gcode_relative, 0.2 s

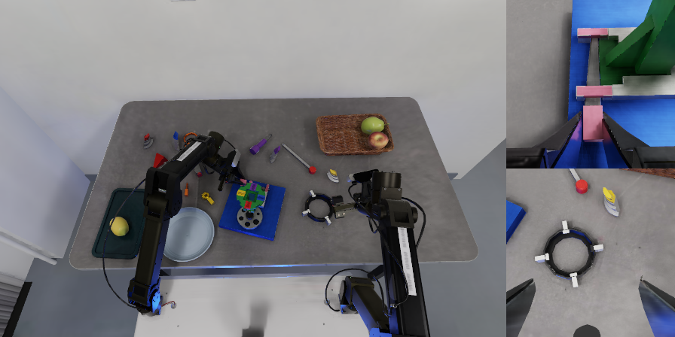R 247 -305 217, 55 10 -83, 18 -98 0, 84. L 419 28 41, -19 -67 -72, -96 27 1, 15. Camera -121 -34 986, 53 2 -85, -1 -100 -3

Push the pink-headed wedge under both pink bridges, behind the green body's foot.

T1 G91 G1 X0.0 Y0.0 Z0.0 A0.0 B0.0 C0.0 S84.9
T2 G91 G1 X-1.7 Y-4.7 Z2.5 A-1.1 B0.2 C-0.3 S0.0
